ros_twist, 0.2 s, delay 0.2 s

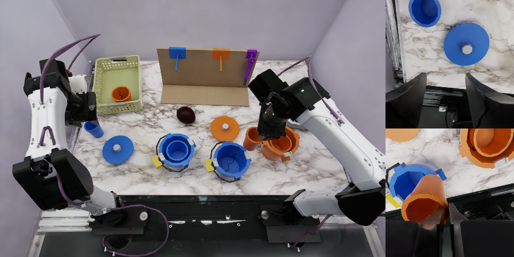R 210 -188 236, 31 -10 -95, -26 -97 2, 8. L 288 406 199, 33 6 -94, 14 -99 -1, 56. Camera -109 44 852, 49 -1 -87, -1 -100 0

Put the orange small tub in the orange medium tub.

right_twist: {linear: {x: 0.033, y: -0.079, z: -0.013}, angular: {x: 0.01, y: -0.01, z: -0.01}}
right_gripper: {position: 0.000}
left_twist: {linear: {x: 0.000, y: 0.000, z: 0.000}, angular: {x: 0.00, y: 0.00, z: 0.00}}
left_gripper: {position: 0.056}
